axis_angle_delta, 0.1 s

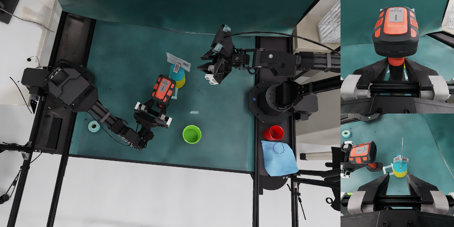R 44 -105 263, 21 71 -67, 95 -31 -3, 35. L -61 32 127, 93 -36 -4, -36 -93 0, 32. Camera -312 -18 949, 23 1 -97, 9 -100 1

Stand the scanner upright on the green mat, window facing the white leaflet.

right position: 0.0 0.0 0.0; rotation: -0.82 0.19 -0.55 0.1; gripper: 3.6
left position: -0.2 0.0 -2.2; rotation: 0.00 -0.86 0.52 1.1; gripper: 0.0
